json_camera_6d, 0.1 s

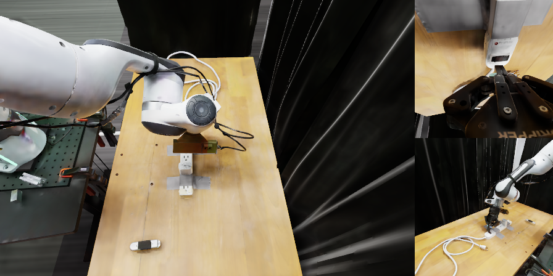R -71 -45 828, -16 5 98, -99 -2 -16, 0. Camera 727, 0 -55 -84
{"arm": {"position": [-0.071, -0.045, 0.828], "rotation": [-0.016, 0.998, -0.055, -0.986, -0.025, -0.164], "gripper": 0.000}}

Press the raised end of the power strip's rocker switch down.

{"arm": {"position": [-0.066, -0.040, 0.831], "rotation": [-0.039, 0.996, -0.084, -0.987, -0.051, -0.149], "gripper": 0.000}}
